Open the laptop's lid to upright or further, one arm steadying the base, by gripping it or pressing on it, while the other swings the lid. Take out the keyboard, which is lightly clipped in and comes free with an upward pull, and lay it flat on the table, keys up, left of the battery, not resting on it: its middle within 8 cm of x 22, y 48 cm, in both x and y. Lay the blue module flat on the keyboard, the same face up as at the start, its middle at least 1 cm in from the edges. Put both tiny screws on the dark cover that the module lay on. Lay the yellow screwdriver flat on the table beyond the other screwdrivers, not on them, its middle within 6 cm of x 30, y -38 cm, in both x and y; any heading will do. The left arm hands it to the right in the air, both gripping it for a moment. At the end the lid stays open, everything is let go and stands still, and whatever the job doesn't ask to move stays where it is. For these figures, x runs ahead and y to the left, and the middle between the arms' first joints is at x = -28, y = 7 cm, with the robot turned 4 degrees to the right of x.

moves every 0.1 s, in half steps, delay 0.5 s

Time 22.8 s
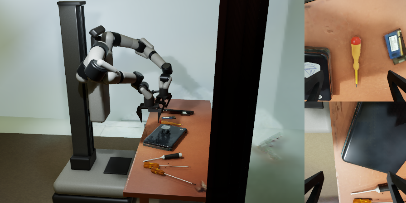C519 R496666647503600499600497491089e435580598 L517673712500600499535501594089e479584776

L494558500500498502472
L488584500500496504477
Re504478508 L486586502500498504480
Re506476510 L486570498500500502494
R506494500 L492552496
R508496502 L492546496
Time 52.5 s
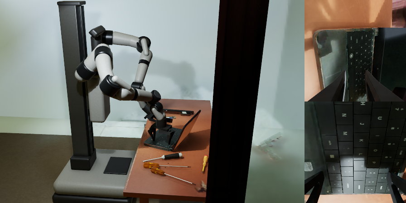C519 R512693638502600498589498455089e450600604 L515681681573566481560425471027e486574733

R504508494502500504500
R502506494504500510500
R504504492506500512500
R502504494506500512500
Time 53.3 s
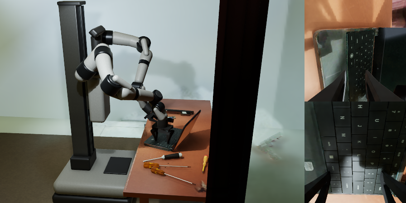C519 R513692638496600502589505455069e451599604 L515681681573566481560425471027e486574733

R496510496502500508500
R496512496
R494514496
R494516496
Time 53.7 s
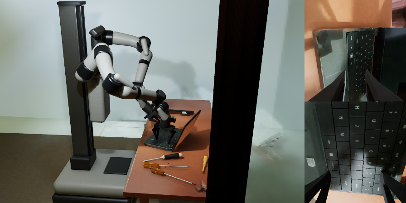C519 R513691638487599507588515455069e453598606 L515681681573566481560425471027e486574733

R494518496
R494518496
R494520496
R494520496
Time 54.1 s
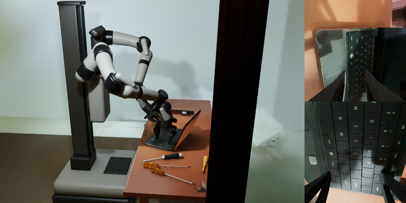C519 R514691638484598509587518455069e454597606 L515681681573566481560425471027e486574733

R494518496
R494518496
R494518496
R494518496
R494508496
R494500496
R494498496498500498500
R494496498496500494500
R492496496494500490509
R492498498494500490509
R490502496494500490510
R490502496492500490506
R488500498492502488509
R490500500494502488506
R490504498496500492506
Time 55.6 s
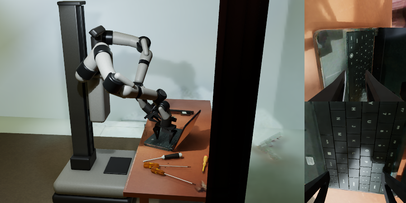C519 R514690638491599505589510456077e453597605 L515681681573566481560425471027e486574733

R492506494496500494500
R496506496
R496510500
R496506498
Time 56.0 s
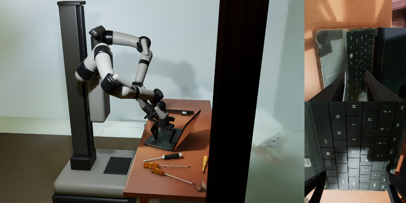C519 R513691638500600500590500456086e451598604 L515681681573566481560425471027e486574733

hold
hold
hold
hold
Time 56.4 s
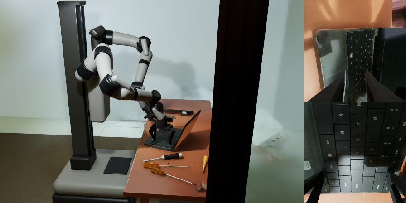C519 R513692638502600499590498456089e450599603 L515681681573566481560425471027e486574733

R500504498
R498508500
R498512498
R500514498498502500484
R502514496498502500483
R502516496498500500490e504510504
R504514494
R502508494
R502508494
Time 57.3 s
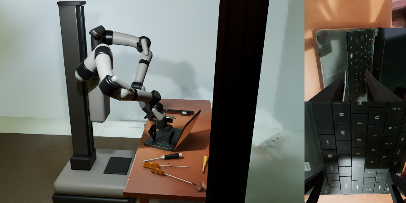C519 R513693638502600499589497455083e450600603 L515681681573566481560425471027e486574733

R502508494
R502508494
R502510494
R502510494
R502510494
R502510494
R502512494
R502512494
R502514494
R502514494
R502514494
R502514494
R502514494498500498495
R502516494498500498505
R502516494
R502516494
R502516494
R502514494500500500490
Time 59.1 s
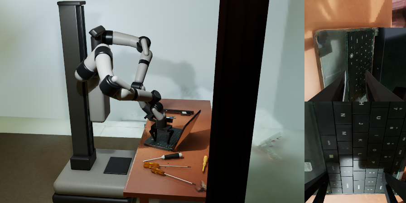C519 R512693638502600499589498455075e450600604 L515681681573566481560425471027e486574733

R502512494500500502490
R502510494502500506490
R502508494504500508504
R502508494504500512500
R502506494506500514500
R502506494506500514500
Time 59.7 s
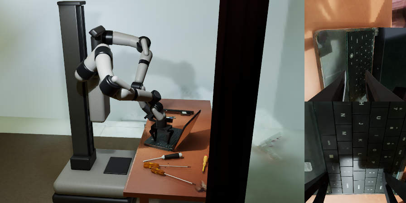C519 R512693638501600499589498455074e450600604 L515681681573566481560425471027e486574733

R502510494506500512500
R502510494504500512500
R502510494504500512500
R500512494502500508500
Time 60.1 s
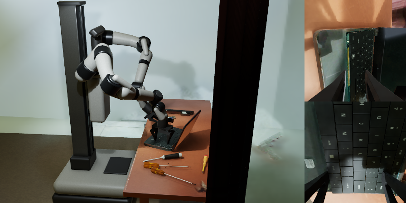C519 R512692638493600503589507455074e451598604 L515681681573566481560425471027e486574733

R500514494
R500516494
R500516496
R498514496
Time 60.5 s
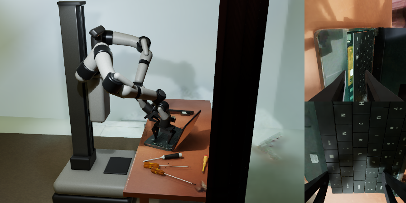C519 R513690638485599508588517455074e453597605 L515681681573566481560425471027e486574733

R500514496
R500514496
R500514496
R500514494
R500514494
R500514494
R500514496
R500514496 L508504496
R500514496 L514510494
R500514494 L524516490502500500500
R500514496 L524520486
R500514494 L520518484
R500514494 L514516488e504520498
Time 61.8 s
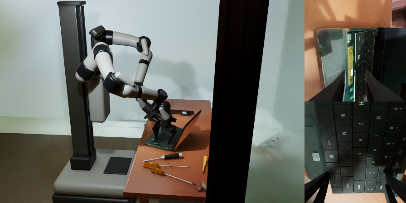C519 R513690638484598508588518455074e454597606 L515681681573566481560425471027e486574733

R500514496 L506512492e504514502
R500514496 L498508498
R500514494
R500514496
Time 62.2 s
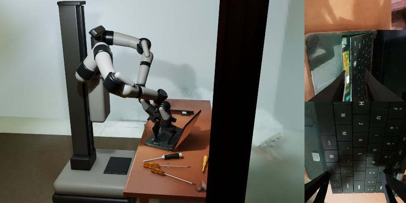C519 R513690638484598508588518455074e454597606 L521683679574565482559425470027e486577732

R500516496
R500514496
R498514494
R500514494
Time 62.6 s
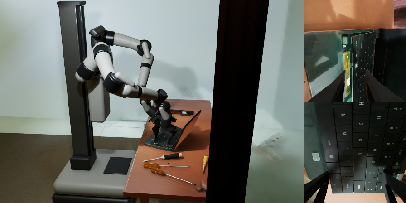C519 R513690638484598508588518455074e454597606 L521685678573566481560425470027e487579732

R500514496
R500514496
R498514496 L506504496
R500514494 L510508492
R500514496 L510514486
R500514496 L508518482
R500514496 L508518484
R500514494 L508516488
R500514496 L504514490
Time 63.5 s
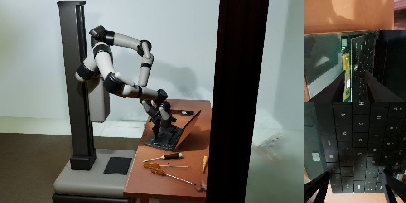C519 R513690638484598508588518455074e454597606 L523685678573566482560425470027e487580731

R500514496 L504514490
R500514494 L498510494
R498514494 L496506498
R498514496 L494506500500500502483
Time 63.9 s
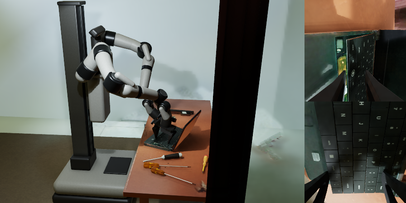C519 R513690638484598508588518455074e454597606 L526688676574565483559425470027e487582729

R500514494 L494506500498500502483
R498514494 L496502498498502500491
R498516496
R498516496
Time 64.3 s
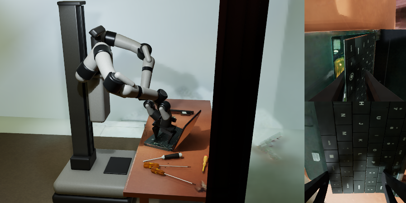C519 R513690638484598508588518455074e454596606 L527689675574565482559425470027e487584728

R500516496
R498516494 L500500498500500500505
R500516496
R498516494
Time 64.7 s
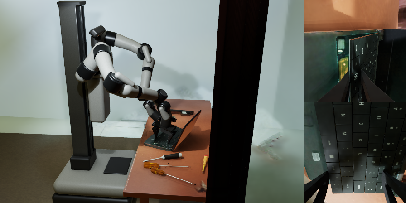C519 R513690638484598508588518455074e454596606 L526690675573566483560426470014e487584728

R498516494 L496500496
R500516494 L498500496
R500516494 L498500496
R498514496 L498500496
R500514496 L498500496
R500504494498500500514 L498500496
R502494494 L498500496
R502482494498500500507 L498500496
R500468496 L498500496
R510440494 L498500496
R510422492 L498498496
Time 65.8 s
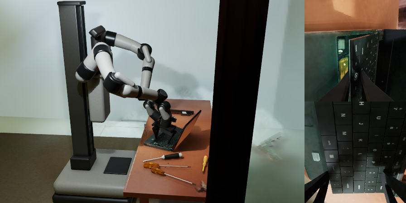C519 R513690638484598508588518455076e454596606 L526690675573566482560426470014e487584728

R512424478502488498500 L502486494500500500490
R510438466502478496500 L504472494
R504466438500462494500 L514458492
R502484426500450492500 L518454492500500502490
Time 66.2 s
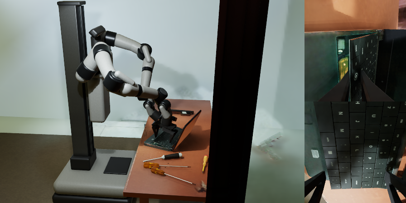C519 R514685637484599507588517456084e453593605 L526690675573566482560426470014e487584728

R498498414498446494500 L514448498500500502492
R498504404498446494500 L502446500500500502495e484444498
R500506406500444494500 L490446520500494502500e484444508
R498512410500444494500 L494440536500490498500
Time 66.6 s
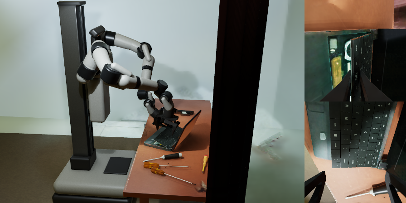C519 R517674631487599506595515471084e449585603 L528685674574565482559425470009e486580728

R504508410500444490482 L498458582500474498500
R506510412500442490482 L513470618502460496497
R508510414500446492460 L515482644504450498497
R512512422500448494465 L511484646502448498497
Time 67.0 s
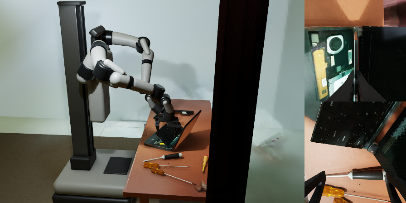C519 R517675615491600502599509513084e443582600 L528675673572567482561426470004e485572730

R512526454502460496464 L511486644500448498497
R508542474502472496484 L511488646502448498497
R502552496502486498500 L513490648502446498497
R498558502 L509494648502446498497e482500570
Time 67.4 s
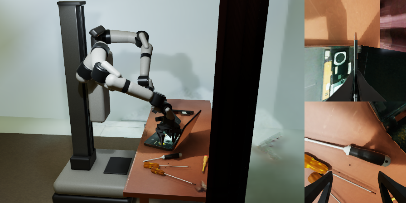C519 R518676596497600499586503552052e443585599 L527670693574567499566427485004e483565739

R502542506 L511494650500444498497e480504568
R506530502 L511498652500442500497
R506512500 L511498648502442498497
R504502500 L509500646502442498497
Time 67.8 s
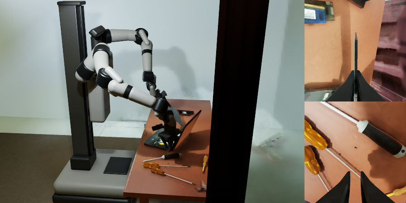C519 R520683588500600499573501569014e447591600 L528669720569568525568427509004e480563751

R504496500 L505502646502442498497
R504496500 L503500646502442500497
R504496500 L503500644500442500497
R504496500 L501500642500442500497
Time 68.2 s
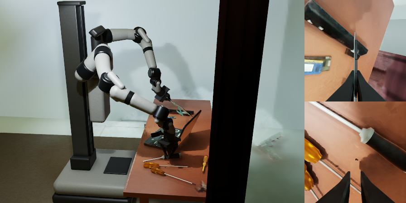C519 R519689589500600499572501569014e449595601 L530668749555567550559427534004e477564762

R504498500 L493508632500444502497
L491512620500448502497
L490528578498466502497
L490542548498480502497
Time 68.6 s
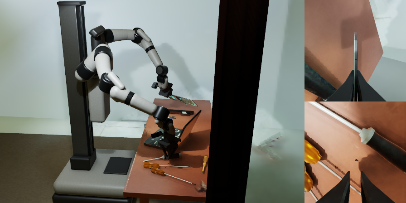C519 R519690589500600499572501569014e449596601 L532668777532566568540425553004e475566769

L490550516496492504497
L498546500
L502526494
L504508494
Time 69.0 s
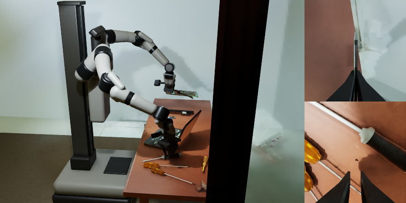C519 R519690589500600499572501569014e449596601 L532669799510565575521424562004e476571771

L504498500
L504498500
L504498500
hold
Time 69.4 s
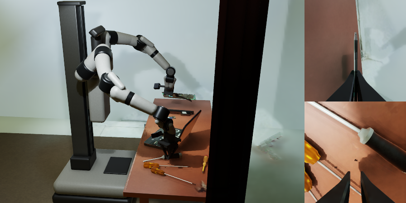C519 R520690589500600499572500569014e449596601 L530678803503566575519426564004e478578772

hold
hold
R498506502502500502500 L502512500
R496512504 L502524500
R494518504 L498536492
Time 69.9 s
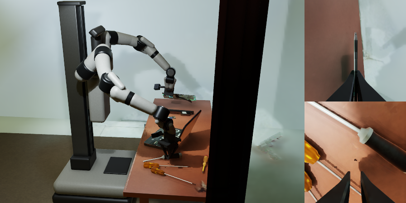C519 R520689589500600499572500569014e449596601 L530678803503566575519426565004e478579771

R492526504 L490546480
R494526504 L492544476500500502514
R496524502 L492542478
R496520502 L488546480
R494522500 L488542484500500502493
R494514500 L492530488
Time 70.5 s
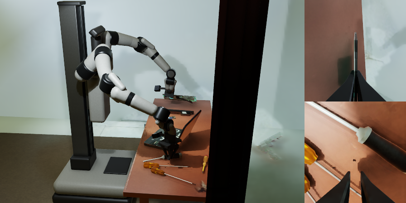C519 R520692590500600500573500569015e450597602 L531683802504567574518426565004e480582770

R496508500 L494524488502500502504
R498504502 L492512480502500502515
R496502500 L490506472502500500511
R496502500 L486494464
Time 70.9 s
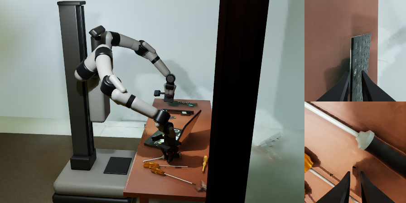C519 R520695590500600500573500569015e451599602 L530691799504567574518427566012e481586769

R496502500 L484486464
R496502500 L486454452498500500500
R496502500 L480432444496498502500
R496502500 L486436420476494498500
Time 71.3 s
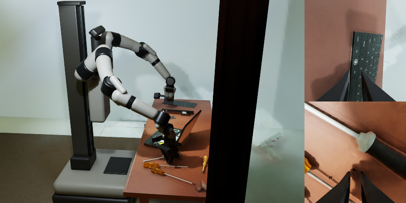C519 R520696590500600500573500568015e451600603 L529694796504566575517426565019e482588768

L490452404460490496500
L485476382446484498500
L489490368440482496500
L489500362438482496505
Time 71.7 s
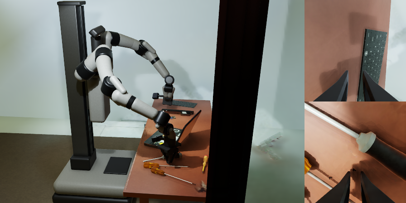C519 R520696590500600500573500569015e451600603 L527687784504569572517429568020e480582769

L487504368438482498505
L491508386446482500516
L488516404452484502514
L486540438468490502509
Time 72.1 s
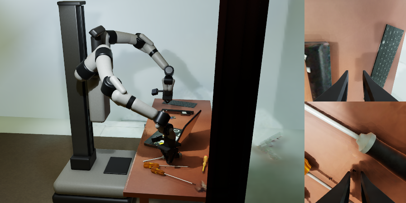C519 R520696590500600500573500569015e451600603 L526680761501589545508455589020e477574772

L488558464482494502500
L486560486494498504500
L490550492
L494526492
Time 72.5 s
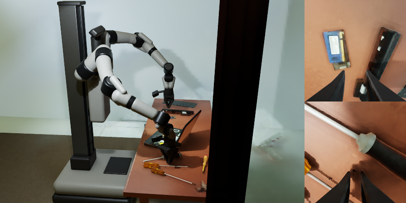C519 R520696590500600500573500569015e451600603 L526681737501600508497492600036e476575774

L496512494
L494504494
L496504494
L496504494
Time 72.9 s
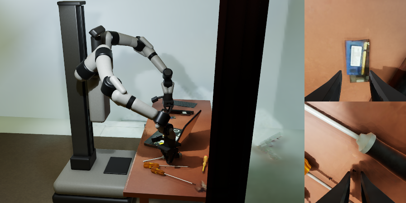C519 R520696590500600500573500569015e451600603 L525690734500600500494500600038e477580775

L494504494
L496502496
hold
hold
L496502498
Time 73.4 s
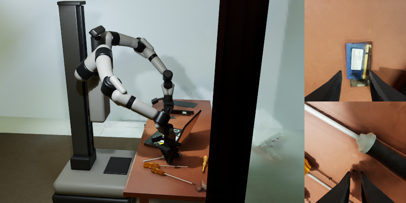C519 R520696590500600500573500569015e451600603 L525691733500600500494500600038e478582774

L496506500
L496510502
L496512502
L496510502
L498510504
L498510506
L496512506
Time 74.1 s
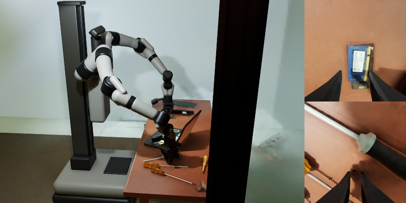C519 R520696590500600500573500569015e451600603 L524692733500600499494500600038e478582774

L496510506
L498510506
L498510506
L498512506
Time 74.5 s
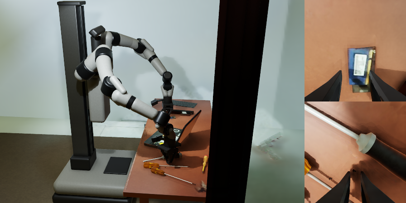C519 R520696590500600500573500569015e451600603 L524694732500600499494501600038e478583774

L498512506
L498512506
L498510506
L500510504
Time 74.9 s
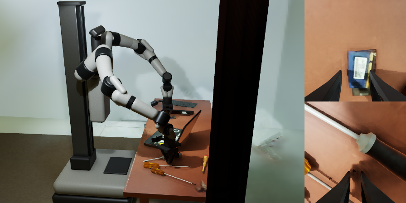C519 R520696590500600500573500569015e451600603 L524695732500600499494501600038e479584774

L500500500
L500500500
hold
hold
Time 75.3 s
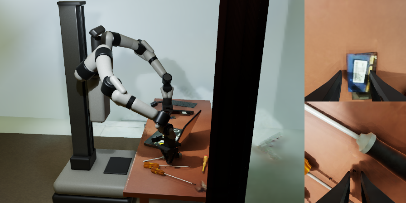C519 R520696590500600500573500569015e451600603 L524696732500600499494501600038e479585774

L500502502500500500495
L498502502500500500495
L498502500500500500495
L498500500500500500495
L500502502500500500495
L500502502500500500495
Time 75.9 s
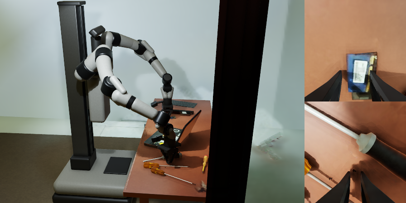C519 R520696590500600500573500569015e451600603 L524696732500600499494501600037e479585774

L498500500500500500495
L498500500500500500495
L500502502500500500509
hold
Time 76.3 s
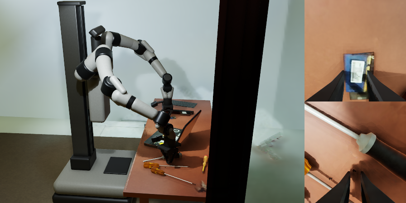C519 R520696590500600500573500569015e451600603 L524696732500600499494501600029e479585774

hold
hold
hold
R498504500
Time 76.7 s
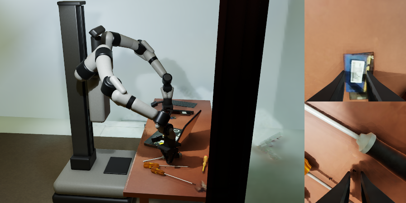C519 R520696590500600500573500569015e451600603 L524696732500600499494501600029e479585774

R494506500
R496508500
R498506500
R502508502
R502508502
R502508502
R500500500
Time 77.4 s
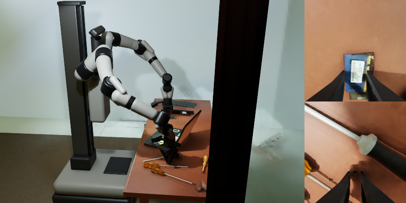C519 R519696590500600501573500569015e451600603 L524696732500600499494501600029e479585774

R500500500
hold
hold
R502500498500500500491
